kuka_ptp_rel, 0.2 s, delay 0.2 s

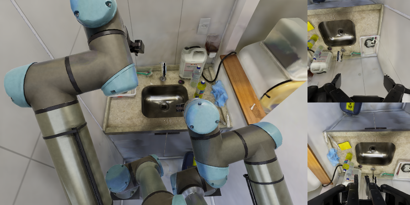R joints 104 -142 116 -99 -108 12, 226 -114 494, 59 -16 -79, 9 99 -14, 15. L joints -73 -60 -82 -94 80 21, 356 145 673, 59 1 -81, 8 99 7, 88. Camera -123 48 1062, 55 -1 -84, -4 -100 -2

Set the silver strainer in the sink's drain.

R: GRIP(15.1)
L: PTP_REL {A1 -7.40, A2 -3.15, A3 5.13, A4 0.70, A5 5.27, A6 -6.17}
